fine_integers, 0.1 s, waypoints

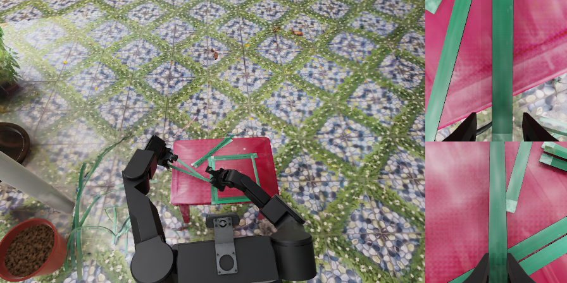R 430 9 46, 31 56 -77, 88 -47 1, 13. L 550 228 41, -17 -32 -93, -88 48 0, 35. Camera -86 28 1245, 53 -3 -85, -9 -100 -2
43016,907,4575,-22903,-13715,-8331,1343,55030,22824,4082,14371,-24112,2771,3543

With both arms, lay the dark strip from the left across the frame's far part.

43028,904,4585,-22918,-13714,-8321,0,55003,23132,3767,14442,-24095,2609,3628
